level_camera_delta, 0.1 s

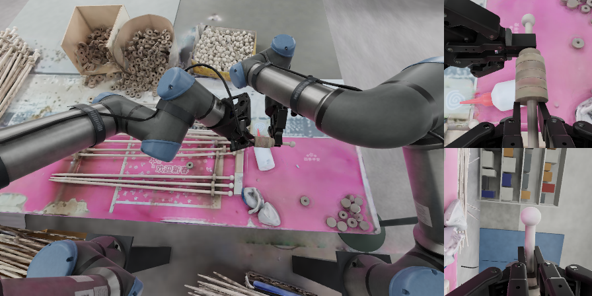R 155 579 295, -7 0 -100, 12 -99 -1, 10. L 66 573 299, 60 80 -3, -5 0 -100, 20. Camera 748, -3 90 43, 100 4 0

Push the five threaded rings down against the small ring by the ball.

R497500499500501500490 L493490500500500499501
